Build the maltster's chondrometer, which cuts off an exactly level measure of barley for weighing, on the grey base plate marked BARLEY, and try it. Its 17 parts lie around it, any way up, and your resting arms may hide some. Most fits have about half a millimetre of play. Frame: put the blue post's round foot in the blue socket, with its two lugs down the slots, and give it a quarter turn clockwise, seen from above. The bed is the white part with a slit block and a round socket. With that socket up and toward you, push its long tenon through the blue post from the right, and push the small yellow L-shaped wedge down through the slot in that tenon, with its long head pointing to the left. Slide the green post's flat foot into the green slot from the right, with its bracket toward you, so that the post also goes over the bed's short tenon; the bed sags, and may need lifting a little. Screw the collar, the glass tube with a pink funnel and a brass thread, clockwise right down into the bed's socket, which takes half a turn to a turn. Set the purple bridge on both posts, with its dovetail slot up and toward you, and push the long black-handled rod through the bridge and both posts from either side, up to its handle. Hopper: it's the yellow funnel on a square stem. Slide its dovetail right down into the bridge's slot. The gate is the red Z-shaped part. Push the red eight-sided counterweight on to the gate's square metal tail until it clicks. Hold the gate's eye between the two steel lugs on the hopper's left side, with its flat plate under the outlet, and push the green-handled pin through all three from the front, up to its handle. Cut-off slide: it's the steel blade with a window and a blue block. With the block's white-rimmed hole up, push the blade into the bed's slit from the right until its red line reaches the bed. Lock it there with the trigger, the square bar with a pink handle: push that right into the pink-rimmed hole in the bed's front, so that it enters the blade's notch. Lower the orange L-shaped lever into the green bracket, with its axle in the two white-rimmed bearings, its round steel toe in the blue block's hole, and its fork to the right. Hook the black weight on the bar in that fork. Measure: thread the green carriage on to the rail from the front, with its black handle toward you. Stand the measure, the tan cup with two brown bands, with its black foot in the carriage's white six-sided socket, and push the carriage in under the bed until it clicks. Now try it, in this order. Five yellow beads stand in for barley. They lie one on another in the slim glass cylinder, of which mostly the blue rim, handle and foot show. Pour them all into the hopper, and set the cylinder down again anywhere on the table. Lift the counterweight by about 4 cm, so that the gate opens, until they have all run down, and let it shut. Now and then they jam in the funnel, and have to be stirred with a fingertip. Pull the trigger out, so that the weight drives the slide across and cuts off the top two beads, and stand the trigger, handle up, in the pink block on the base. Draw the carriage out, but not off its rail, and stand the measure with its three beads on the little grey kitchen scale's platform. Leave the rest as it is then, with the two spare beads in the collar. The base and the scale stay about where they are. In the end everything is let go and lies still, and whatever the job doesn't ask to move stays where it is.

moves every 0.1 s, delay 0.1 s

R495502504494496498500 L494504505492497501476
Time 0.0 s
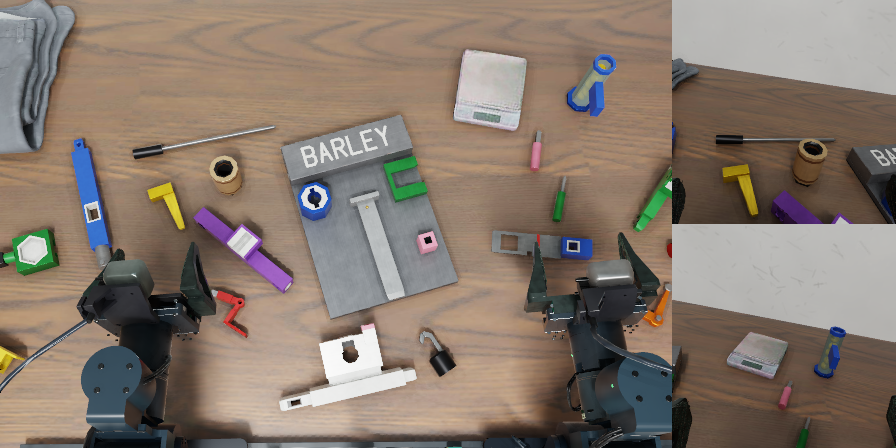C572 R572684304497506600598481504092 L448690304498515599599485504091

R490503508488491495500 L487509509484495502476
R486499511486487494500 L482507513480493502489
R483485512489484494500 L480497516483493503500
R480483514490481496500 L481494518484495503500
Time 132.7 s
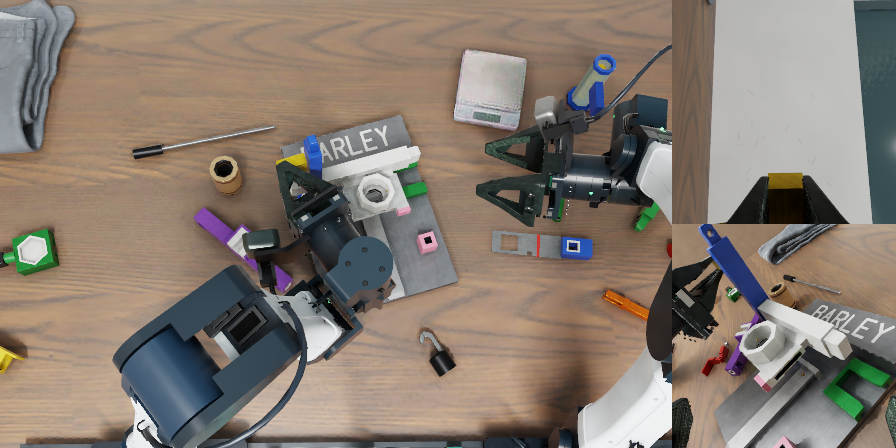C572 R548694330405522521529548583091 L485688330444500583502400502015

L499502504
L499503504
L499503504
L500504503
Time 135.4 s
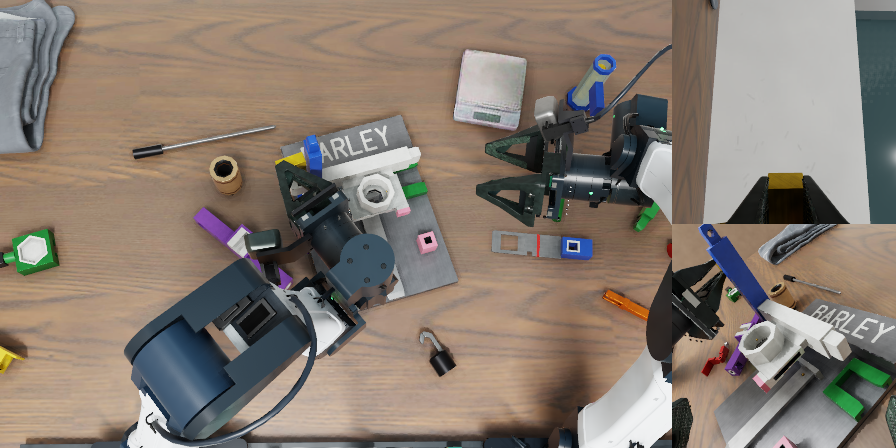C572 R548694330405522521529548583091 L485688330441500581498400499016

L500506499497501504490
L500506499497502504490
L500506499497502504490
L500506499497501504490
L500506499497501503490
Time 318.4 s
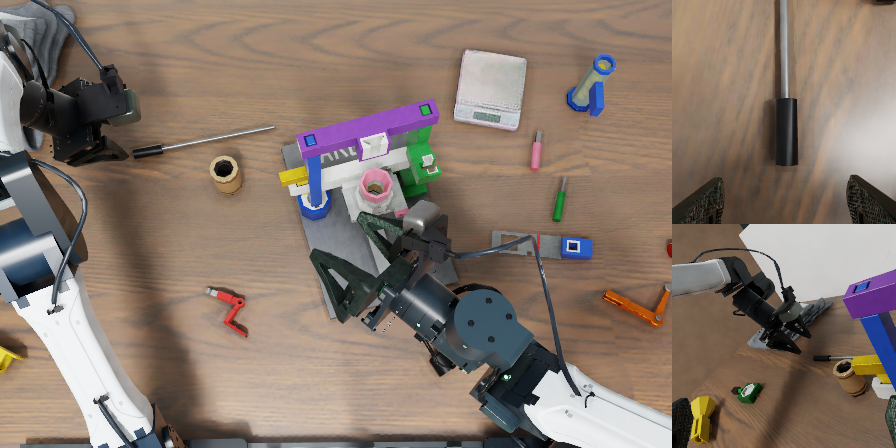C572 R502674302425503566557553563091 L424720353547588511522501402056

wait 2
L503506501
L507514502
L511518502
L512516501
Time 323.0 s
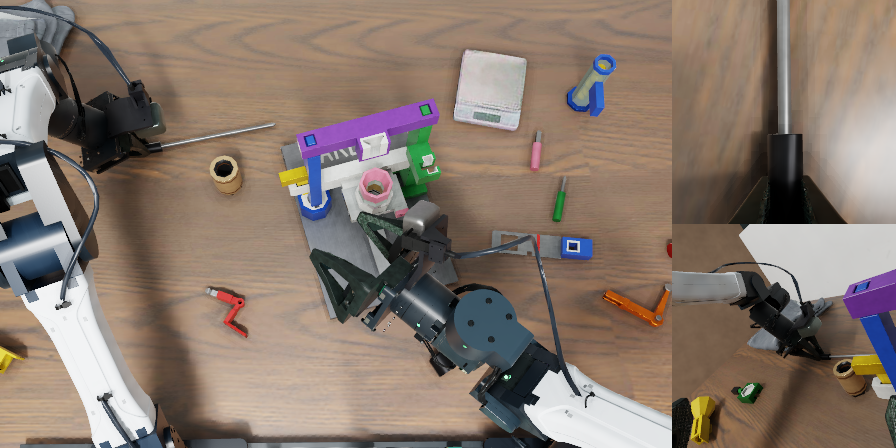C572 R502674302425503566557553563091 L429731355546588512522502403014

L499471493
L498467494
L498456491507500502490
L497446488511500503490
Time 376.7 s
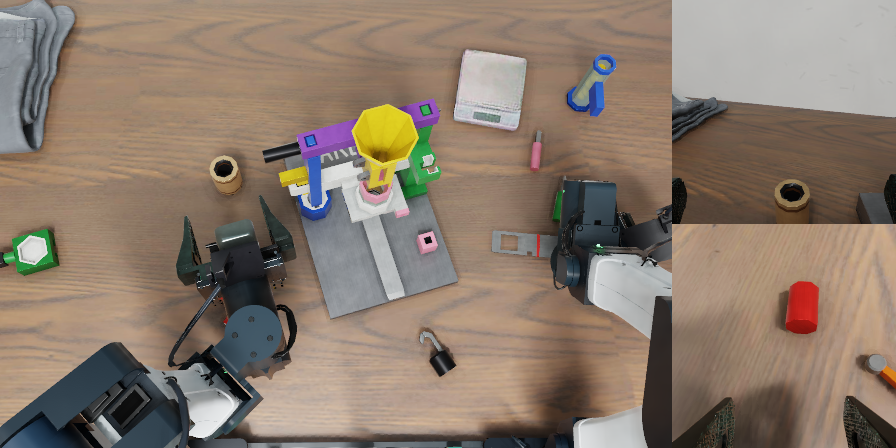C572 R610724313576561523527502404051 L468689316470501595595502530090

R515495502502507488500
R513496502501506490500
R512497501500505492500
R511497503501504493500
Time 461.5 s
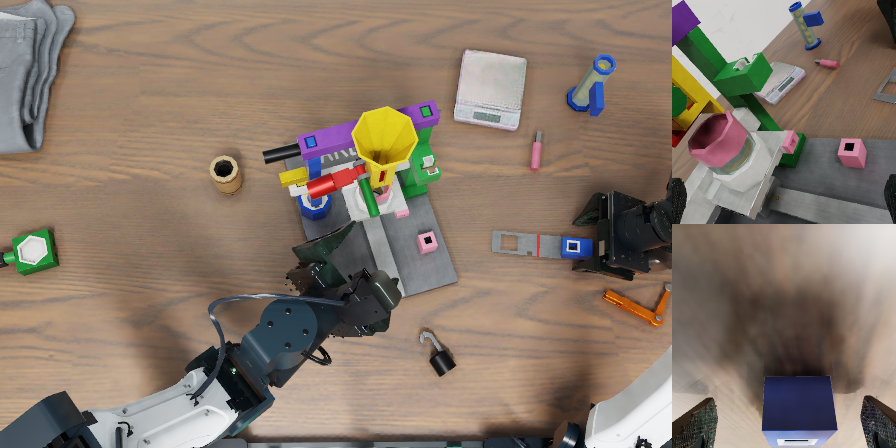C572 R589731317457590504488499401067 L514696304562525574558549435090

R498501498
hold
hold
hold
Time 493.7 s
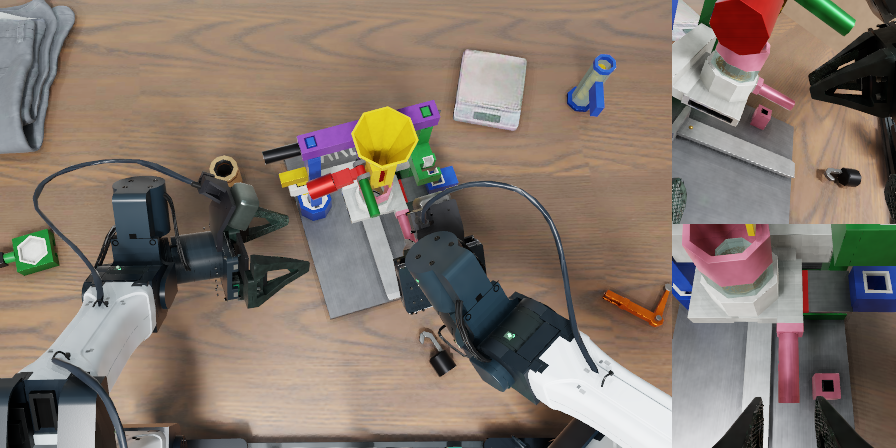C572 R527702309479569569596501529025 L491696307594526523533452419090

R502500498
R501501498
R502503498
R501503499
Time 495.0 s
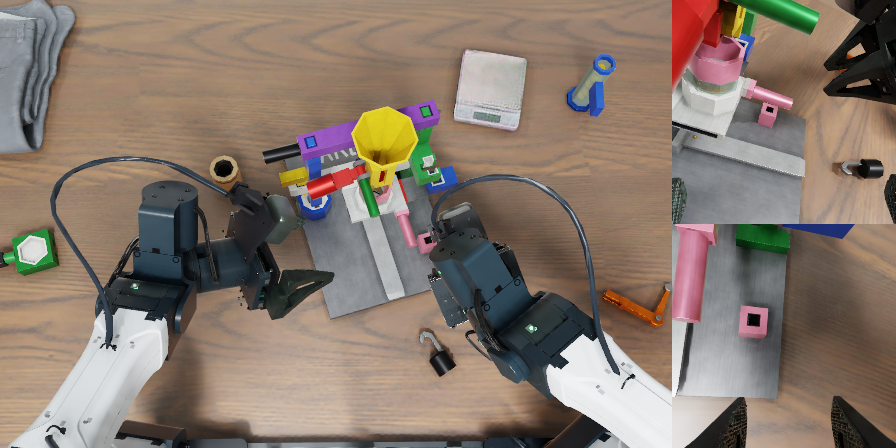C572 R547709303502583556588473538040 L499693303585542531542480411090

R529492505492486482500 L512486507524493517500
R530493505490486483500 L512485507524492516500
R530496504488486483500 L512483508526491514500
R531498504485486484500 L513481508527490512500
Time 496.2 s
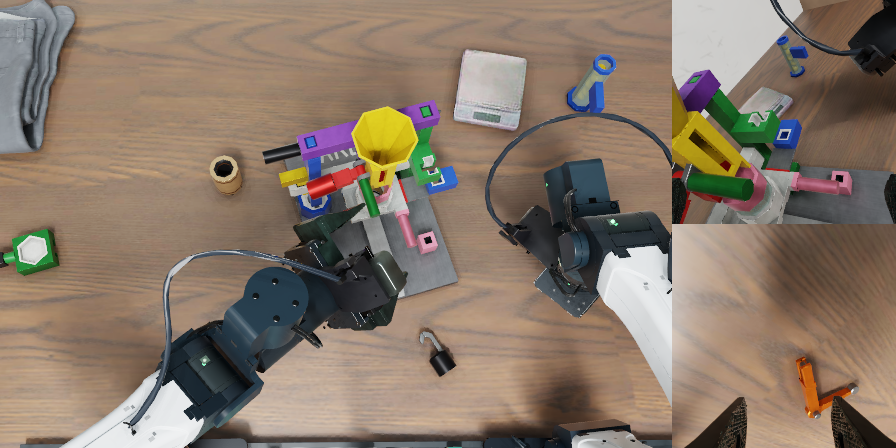C572 R583711298530595510562472573040 L515678303568527568554544428090

R523501505486492502500 L499502501506492502500
R524502504485490504500 L495506502503493503500
R526502503484491506500 L494506503501495503500
R523502505487492506500 L496506501501496502500
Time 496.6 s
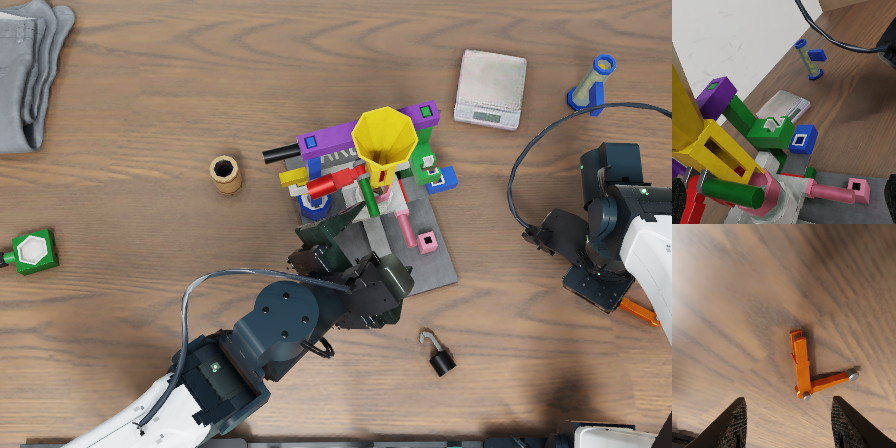C572 R594713296529595491559490580040 L516677304564524573557548434090

R519503505489492507500 L497506500
R517503504490492508500 L498506499
R518504504491493508500 L498504499
R511503505494494506500 L499502499
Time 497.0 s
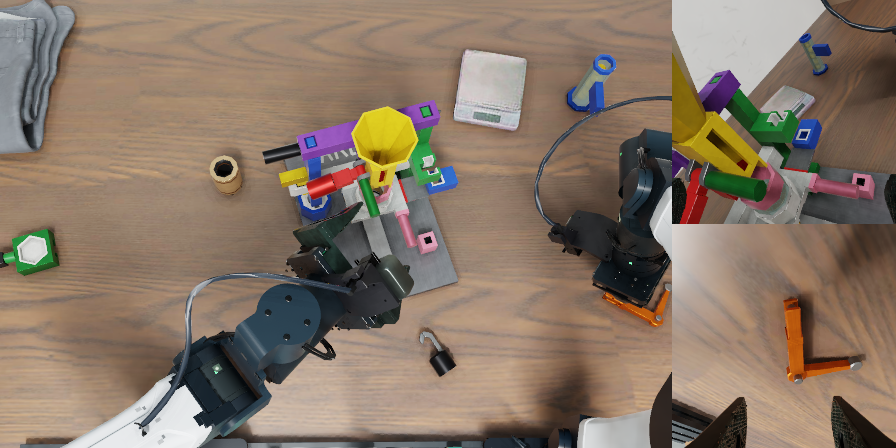C572 R600713296526595482556500583040 L515678303563524574558549435090

R508504506496495506500
R507505506497496506500
R508506504496497506500
R506505505497497505500
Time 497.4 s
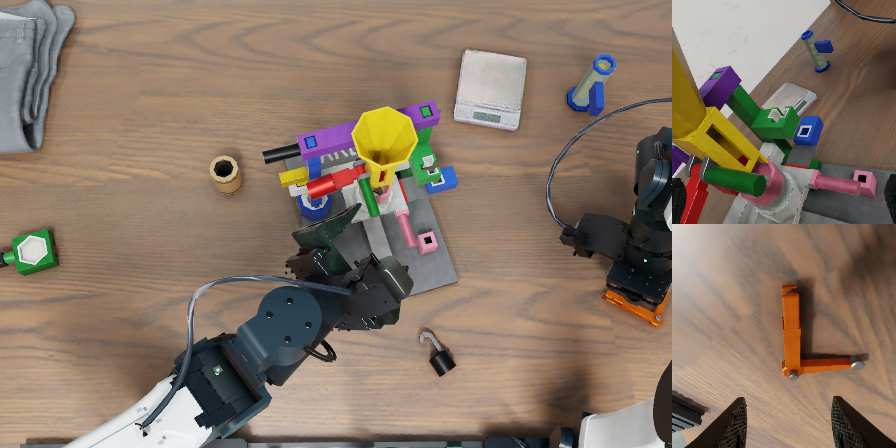C572 R603715295524594478554506584040 L515679303562524575558549436090

R504506505498497505500
R503507505499498504500
R503509504500499504500
R503508505500499504500
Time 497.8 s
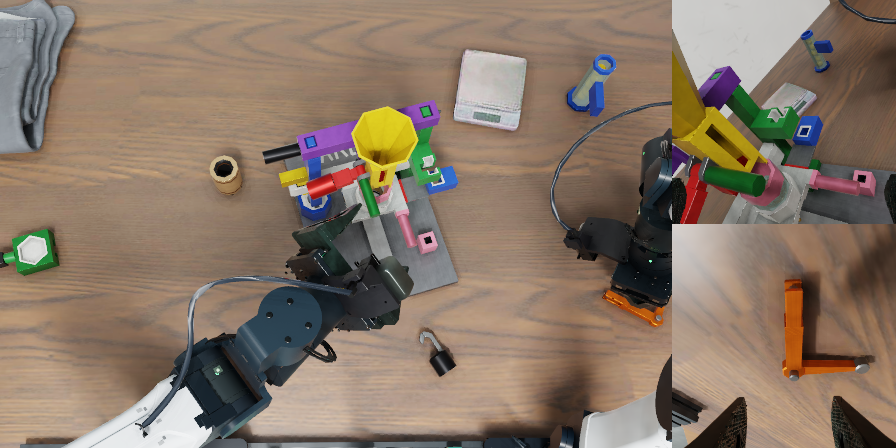C572 R604716295524594476553508585040 L515679303562524575558549435090

R501507504500499504500
R500507503499499504500
R499506503500499504500
R499506503500499504500
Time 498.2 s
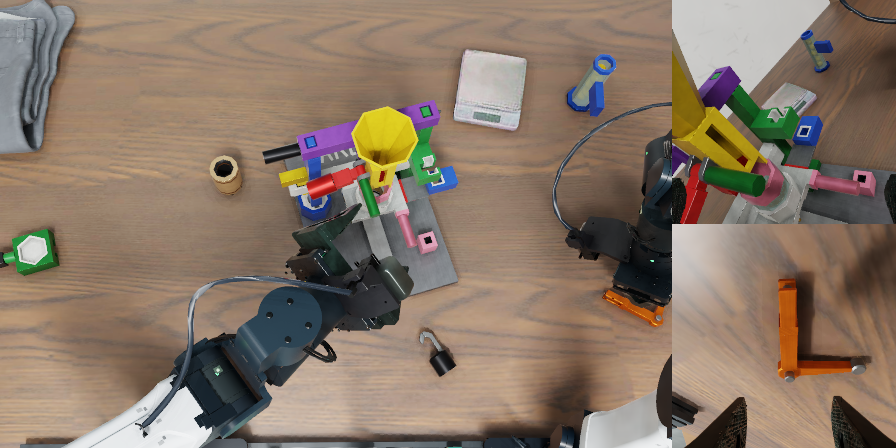C572 R605716295524594477553508585040 L515679303562524575558549435090

R499506503500499504500
R499505502500499503500
R499503502
R500501502
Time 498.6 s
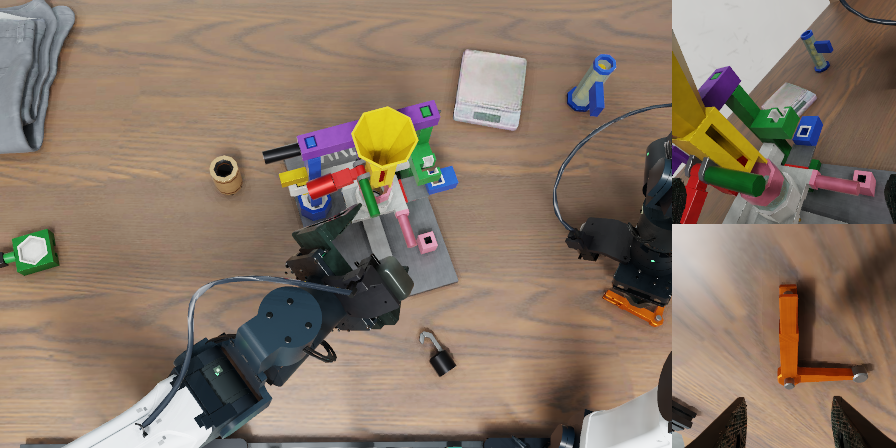C572 R605717296522595477552509585040 L515679303562524575558549435090

hold
hold
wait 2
R502508499
R504516497
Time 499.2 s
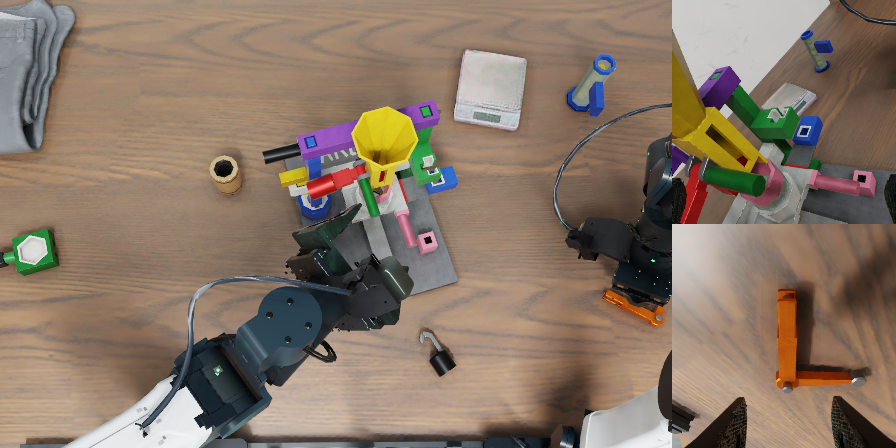C572 R605718296521595478551509585040 L515679303562524575558549435090

R504522491
R501523485495500501500
R499517486495500501500
R499514489497500500500
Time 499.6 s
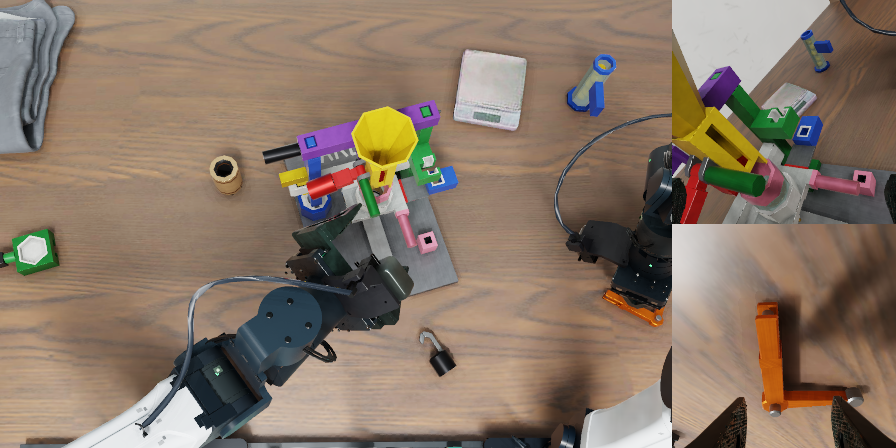C572 R606724296521595478552508585040 L515679303562524575558549435090

R500513489
R500513488497499500500
R500512488496499501500
R500511489496499500500
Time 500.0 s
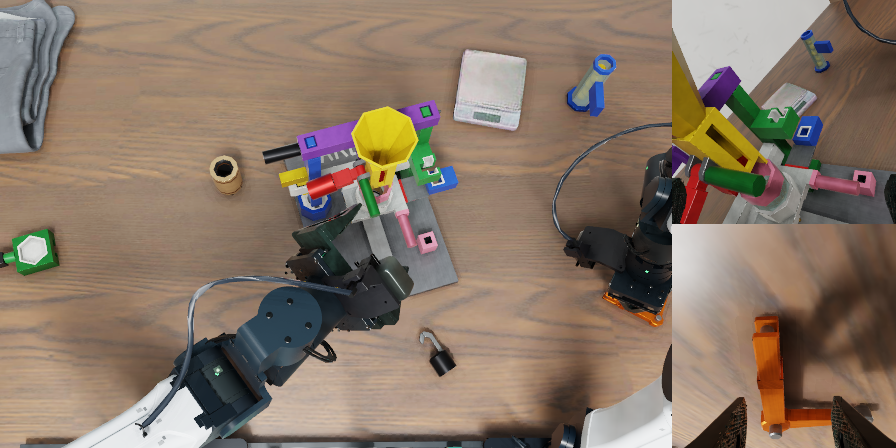C572 R607727295521595479552508585040 L515679303562524575558549436090

R500510490497500500500
R500509489497500500500
R500508489497500500500
R499506490497499500500
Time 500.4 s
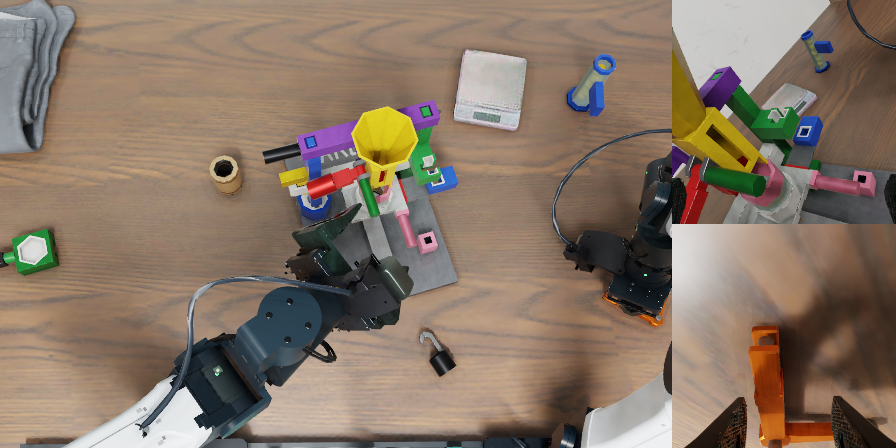C572 R607730295521595479552508585040 L515679303562524575558549436090

R499505491497499500500
R499504491497500500500
R498503491497500500500
R498503491
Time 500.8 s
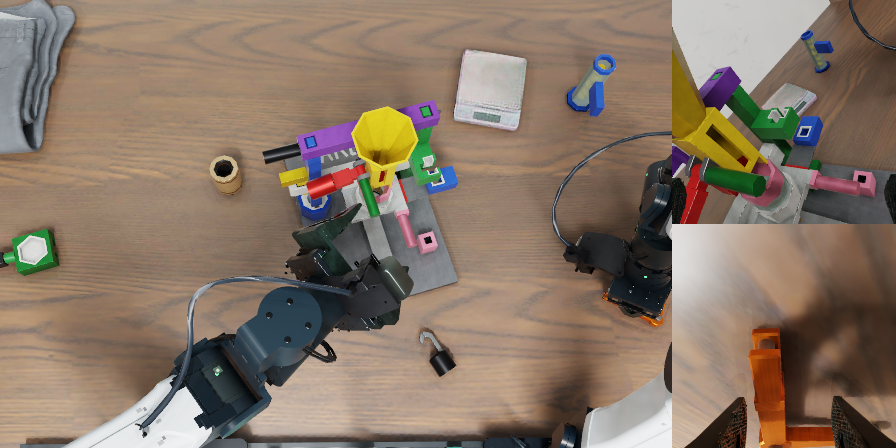C572 R608730294521595479552508585040 L515679303562524575558549436090

R499503492
R499502494
R500501496
R501500498
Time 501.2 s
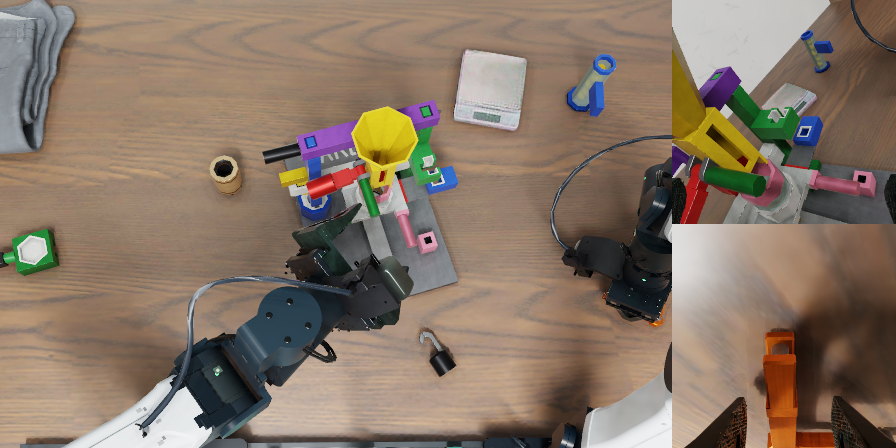C572 R607731293520595477552509585040 L515679303562524575558549436090

R501500499
hold
hold
hold
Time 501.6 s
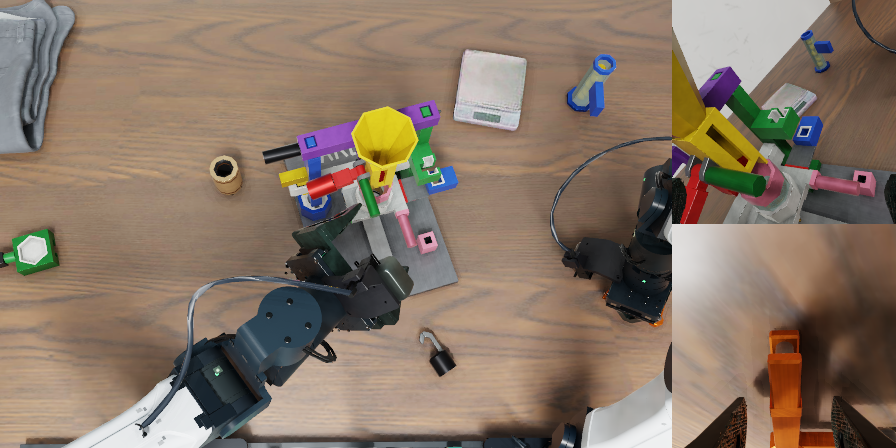C572 R607731293521595477552509585040 L515679303562524575558549436090

R500500500500500500460
R500500500500500500460
R500500500500500500486
R499500500500500500490
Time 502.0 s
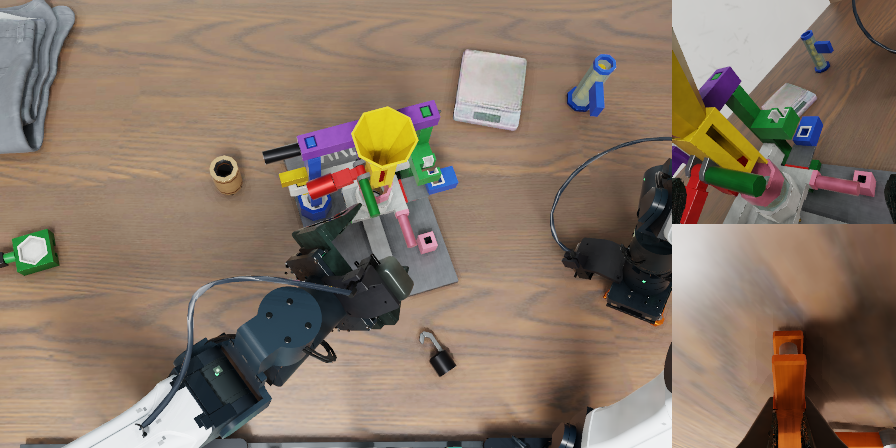C572 R607731293521595477552509585011 L515679303562524575558549436090

R500500500500500500490
R499500500500500500490
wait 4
R498487502502501500490
R496473503503503499490
R494467508509506499490
R494465520517510496490
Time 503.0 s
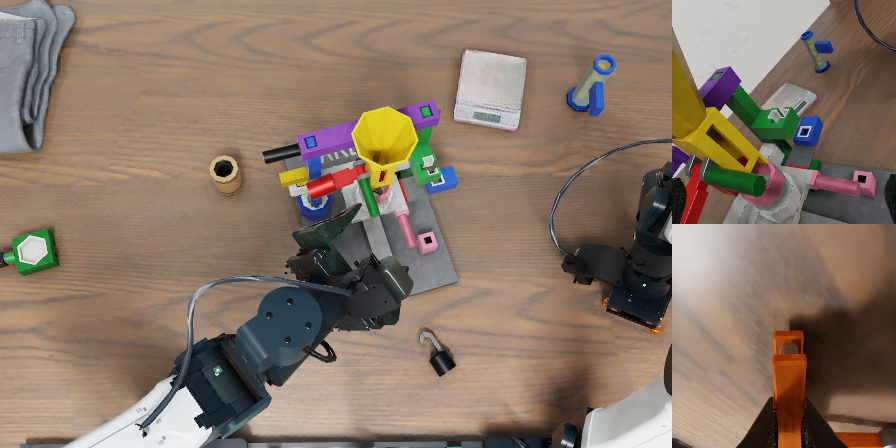C572 R606727289520594473553513584011 L515679303562524575558549436090

R490470527522513496490
R485476525523516498490
R483480524524518500490
R481483520524520502490
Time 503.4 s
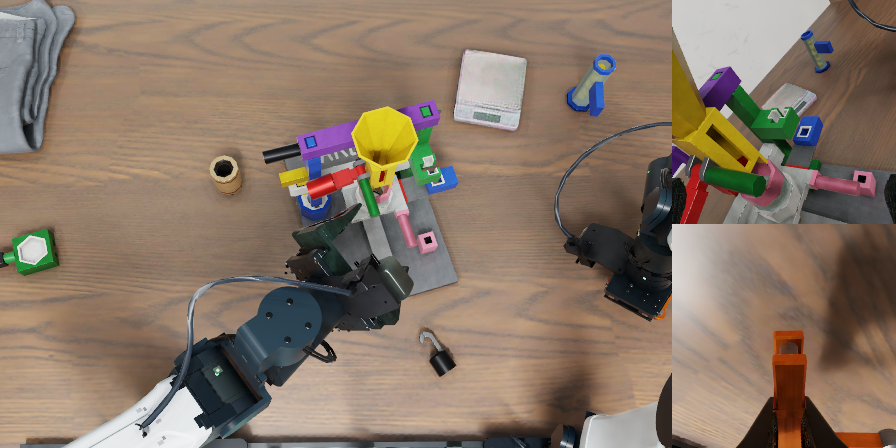C572 R603720296522597490564493577012 L515679303562524575558549436090

R479485517523520504490
R478486517523520506490
R478485517523520507490
R477485517523519508490
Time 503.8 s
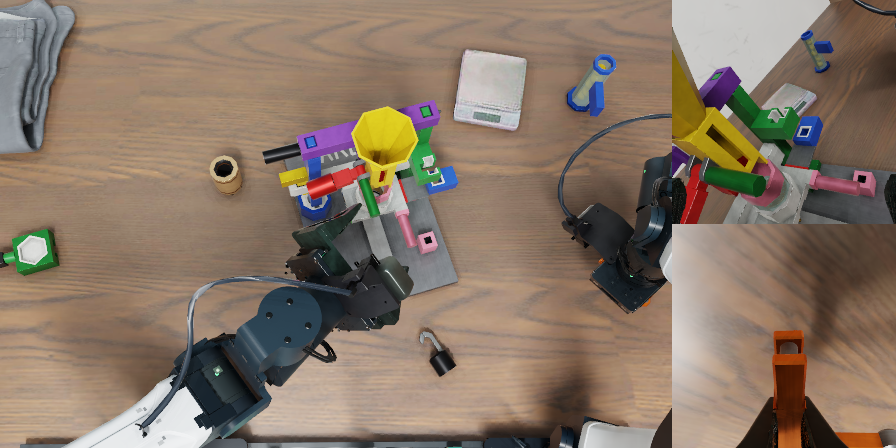C572 R598718300520598508577479561012 L515679303562524575558549436090

R477484517522519510490
R477484517522519511490
R477484517522519513490
R476484517521518514490
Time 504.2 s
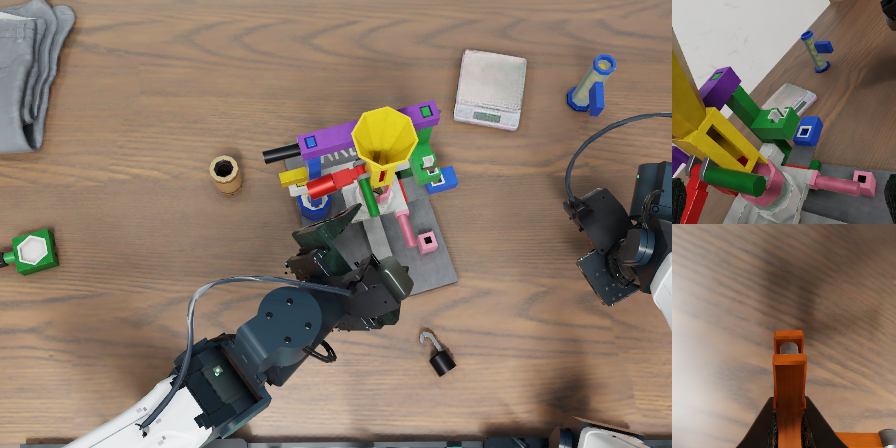C572 R592715305516595526587474541012 L515679303562524575558549436090

R476483516521517515490
R476483516520517516490
R476483516520516518490
R476483516519516519490
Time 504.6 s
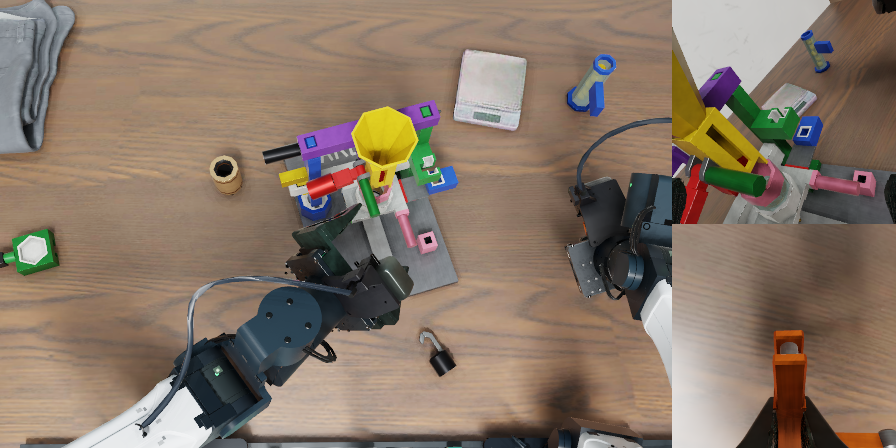C572 R587711310511590543595479521012 L515679303562524575558549436090

R475483515519515520490
R475482515518514521490
R475482515517513522490
R475482515517512523490
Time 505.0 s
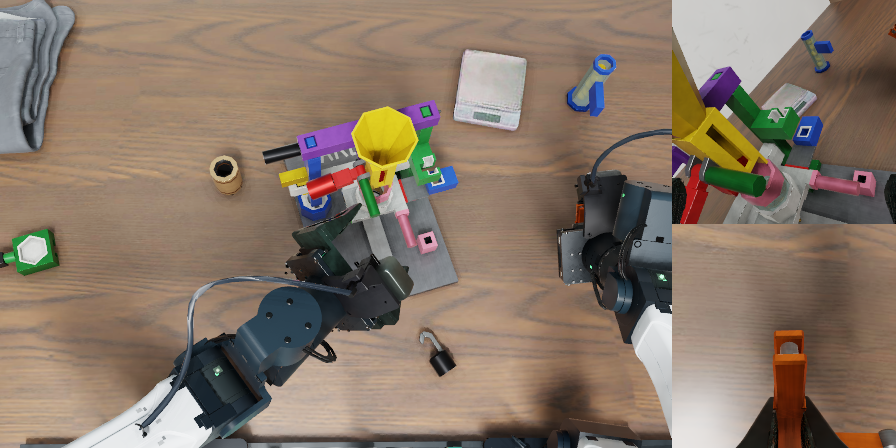C572 R581708315504582558600493504012 L515679303562524575558549436090

R475481514516511524490
R475481513516510525490
R474481513515508526490
R474481512514507527490
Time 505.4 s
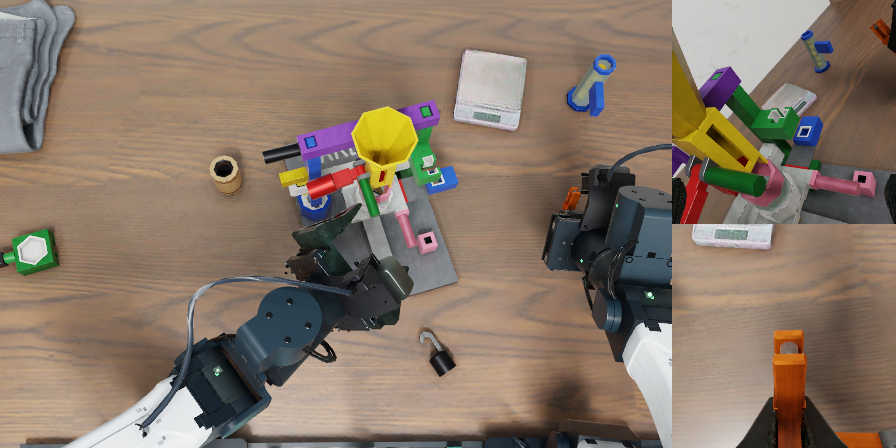C572 R574704321494569572598517492012 L515679303562524575558549436090

R474481512513506527490
R473481512513505528490
R473480512512504528490
R473482510510503529490
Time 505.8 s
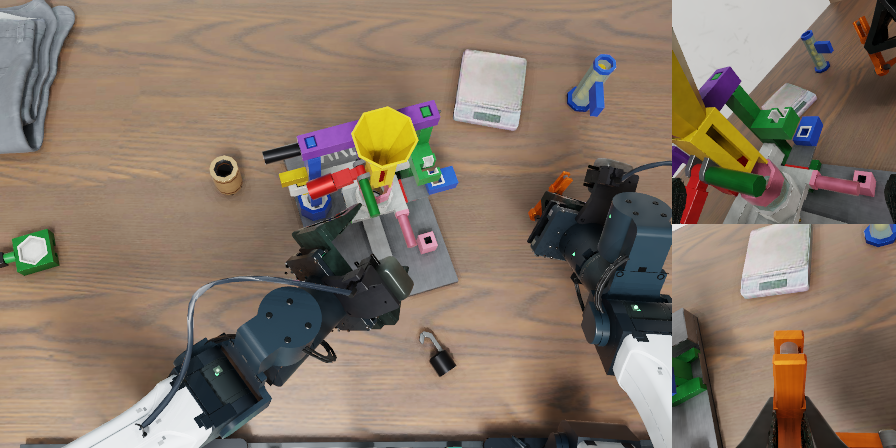C572 R568698326484554583590542491012 L515679303562524575558549436090

R473484510508501529490
R474487510507500530490
R473488510506499530490
R473488509505497530490
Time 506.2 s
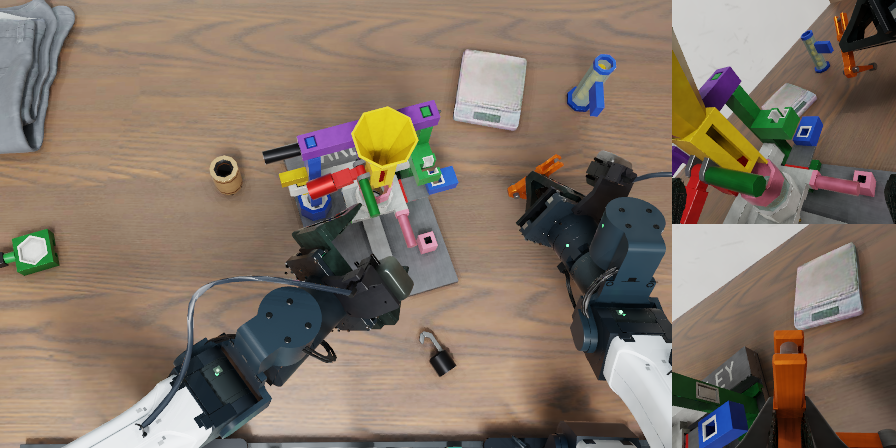C572 R563694330475539589578562495012 L515679303562524575558549436090

R473488509504496530490
R473488508503495530490
R473488508502493529490
R473488508501492529490
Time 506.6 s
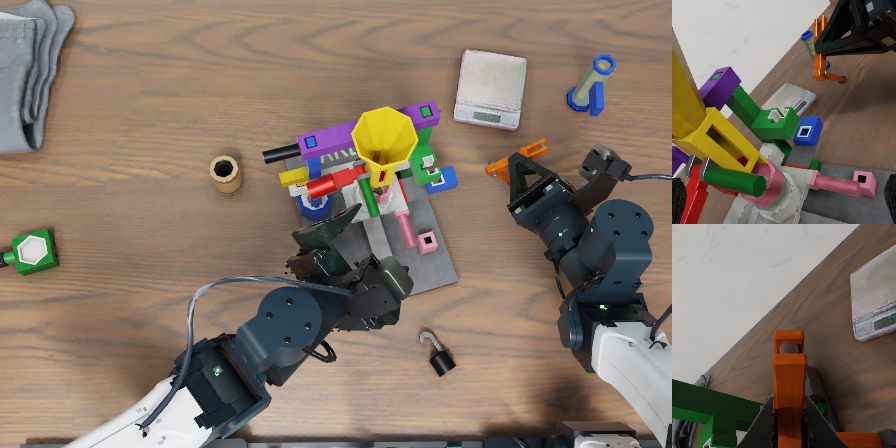C572 R556690335464523590558582503012 L515679303562524575558549436090

R473489506500491526490
R473490503500491523490
R479491501500493517490
R482493499499495512490
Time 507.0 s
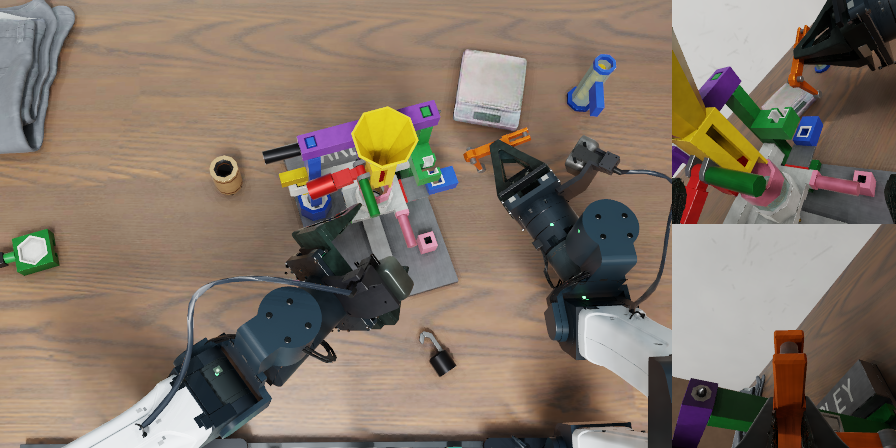C572 R550688337455512588538592507012 L515679303562524575558549436090

R484493499499496508490
R484492499501497506490
R488492499502498504490
R490493499502499503490
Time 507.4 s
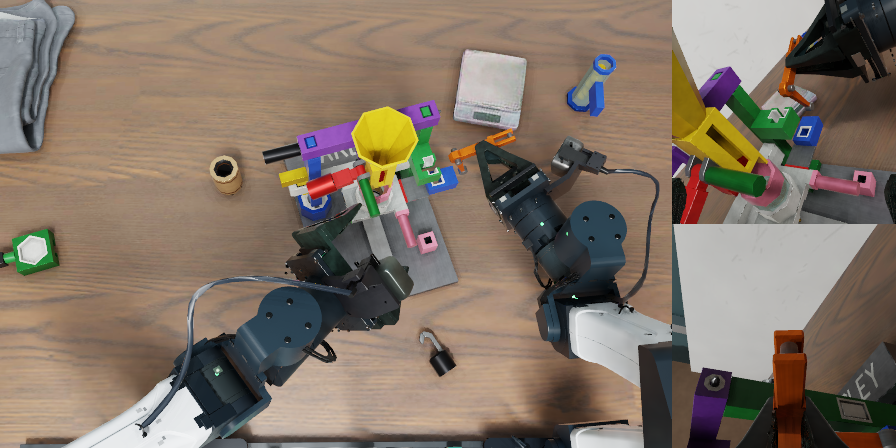C572 R545687336451510586531595507012 L515679303562524575558549436090

R491493499
R490494498
R492495499
R496494499
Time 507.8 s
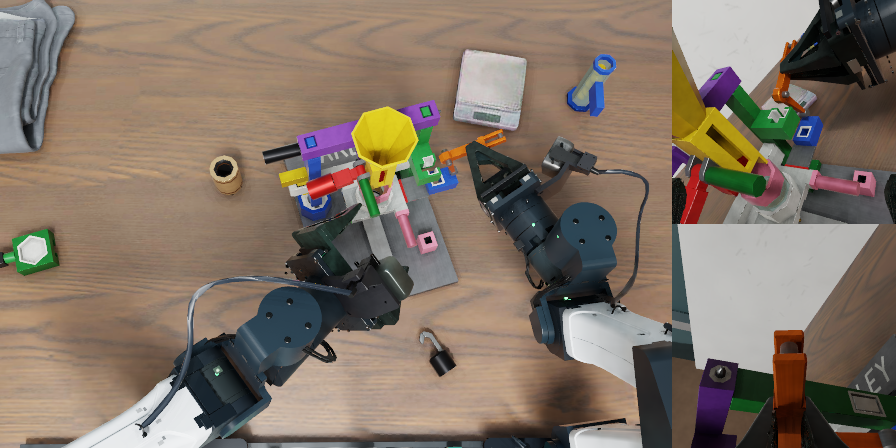C572 R543687336450510586531595507012 L515679303562524575558549436090

R498494500
R498494500
R498494499
R497494499
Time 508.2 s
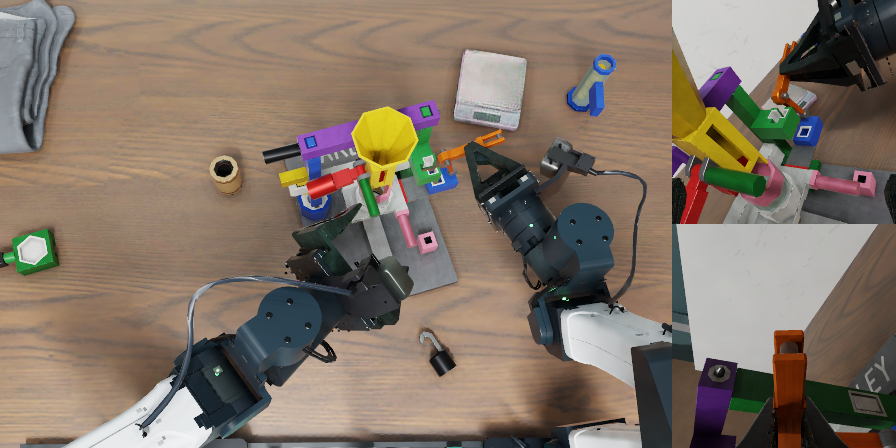C572 R543687336451510587531595507012 L515679303562524575558549436090

R498495499
R499495500
R500496500
R500496500
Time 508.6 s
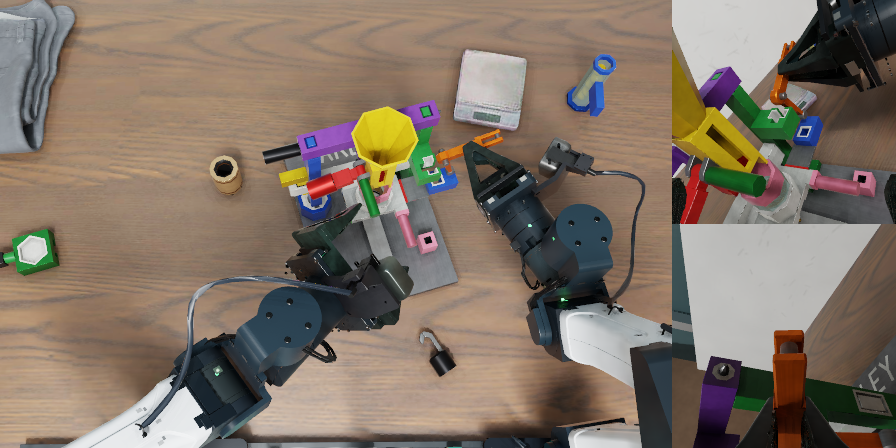C572 R542686336451509587530595507012 L515679303562524575558549436090

R500496500
R500496500
R500496500
R500497500
R500498500
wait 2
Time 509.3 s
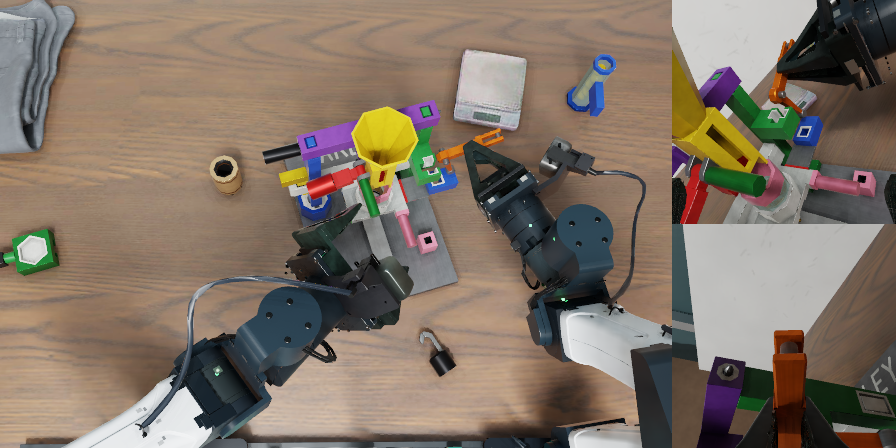C572 R542686335451508587530595508012 L515679303562524575558549436090

hold
R498499499
R497500499500499500490
R496501499500498500490
R496502499
R496502499
R497503499
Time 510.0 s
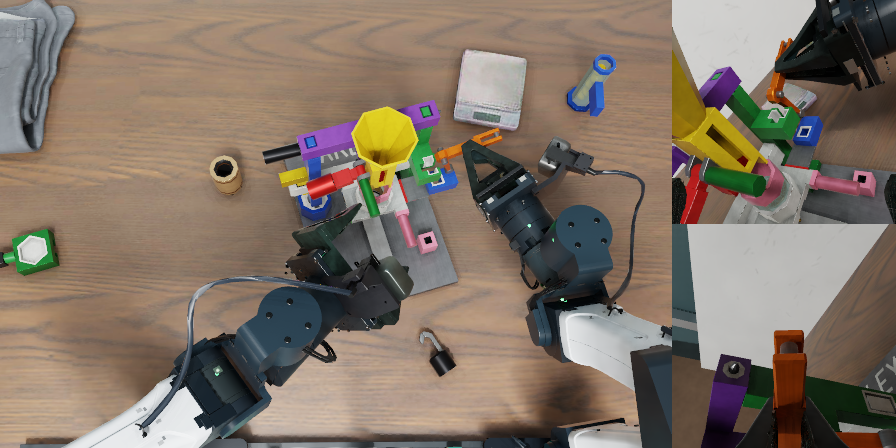C572 R541685335450507586530595509012 L515679303562524575558549436090

R498503499
R498503499
R498503499
R499503499
R499503500
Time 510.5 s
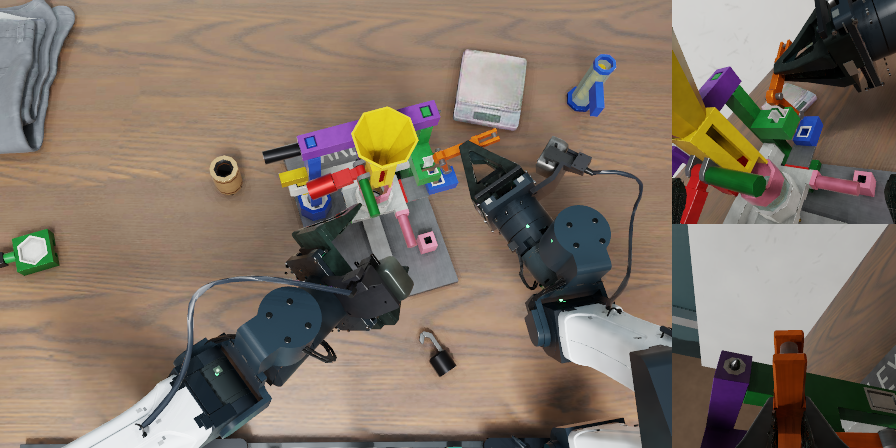C572 R541685335449508586530595509012 L515679303562524575558549436090

R499503500
R500503500
R500503500
R500503500
R500503500
R500503500
R502501501
R505499502
R505498502
R505496503501500500490
R506493504
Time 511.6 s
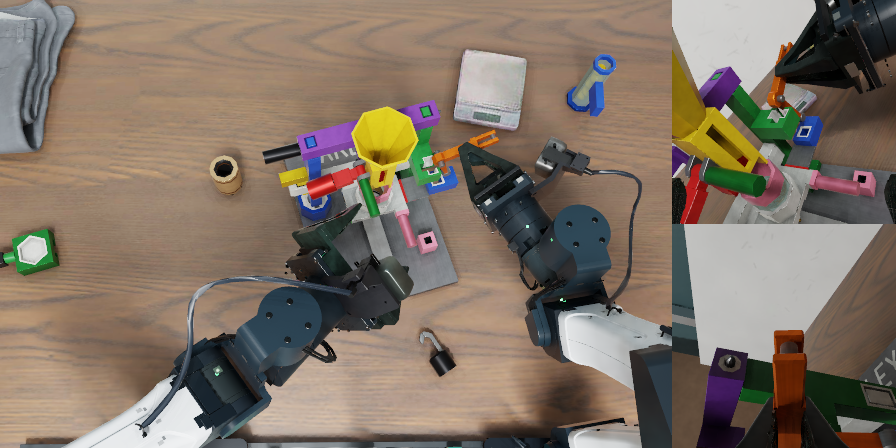C572 R541686335449508585530595508012 L515679303562524575558549436090

R506493504
R504493504
R503493504
R503493504
